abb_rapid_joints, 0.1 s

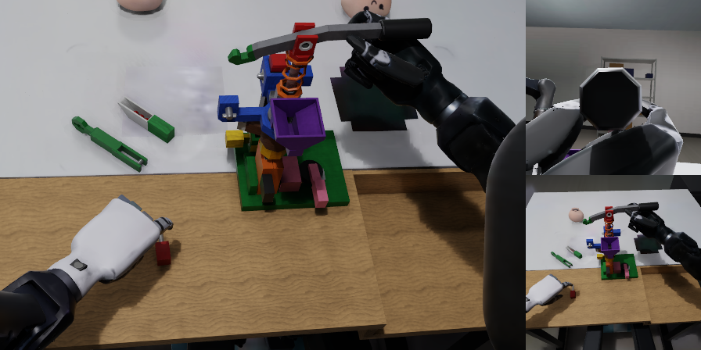R joints -52 -30 40 4 77 2 -5, 518 -19 353, -8 90 42, 100 7 6, 9, tips -3 100 166, -3 129 181, -16 93 120, -33 96 122, -55 97 120. L joints -61 70 -111 -22 23 23 38, 384 215 73, 33 -23 -91, 60 -70 40, 48, tips -1 104 160, -1 174 167, 8 104 106, 27 105 107, 46 109 110. Camera 3 195 849, 53 -16 -83, -9 -99 13
T_ROB_R: MoveAbsJ [-52.2,-30.3,40.1,3.6,76.6,1.8,-5.5], vmax, fine, tool0;
T_ROB_R: g_MoveTo 8.9;
T_ROB_R: Set_thumb [-3.5,99.7,166.2];
T_ROB_R: Set_index [-3.4,129.4,181.5];
T_ROB_R: Set_middle [-15.5,93.1,120.0];
T_ROB_R: Set_ring [-33.3,95.6,122.2];
T_ROB_R: Set_little [-54.8,96.7,119.6];
T_ROB_L: MoveAbsJ [-60.6,70.2,-110.6,-21.7,22.5,22.7,37.6], vmax, fine, tool0;
T_ROB_L: g_MoveTo 47.7;
T_ROB_L: Set_thumb [-0.8,103.8,159.9];
T_ROB_L: Set_index [-1.1,174.2,166.8];
T_ROB_L: Set_middle [8.4,103.7,106.2];
T_ROB_L: Set_ring [27.1,104.8,106.9];
T_ROB_L: Set_little [45.7,109.1,109.5];

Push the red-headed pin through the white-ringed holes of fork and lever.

T_ROB_R: g_MoveTo 0.0;
T_ROB_R: Set_thumb [-3.4,99.6,166.3];
T_ROB_L: MoveAbsJ [-57.5,69.7,-107.7,-22.0,34.1,25.9,31.9], vmax, fine, tool0;
T_ROB_L: g_MoveTo 45.1;
T_ROB_L: Set_thumb [-0.7,104.2,159.9];
T_ROB_L: Set_index [-1.0,173.4,167.0];
